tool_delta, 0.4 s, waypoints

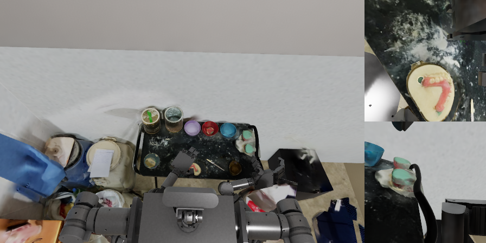R 478 1180 431, 6 33 94, -94 -30 16, 124, tips -60 -28 152, -103 -169 146, -79 -190 142, -6 -90 64. L 59 1268 438, 16 98 -10, 11 8 99, 111, tips -60 55 144, -86 178 130, -66 207 125, -11 105 32. Camera 1335, 1 86 51, 100 -1 0

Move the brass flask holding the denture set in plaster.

Rt500500500i500500500 L497496504500497500503t501500500i500500500m500500500r500500500
